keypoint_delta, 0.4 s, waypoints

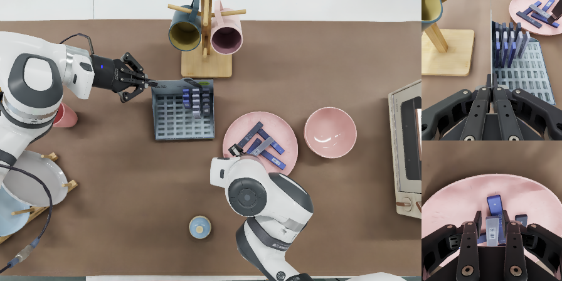R 113 828 40, 14 96 22, -65 -8 76, 32. L -158 724 242, 77 63 1, 2 0 -100, 3. Camera 854, 0 99 12, 100 0 0

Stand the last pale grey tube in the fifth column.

R498489501481498523521503475 L496502501498502503498502494
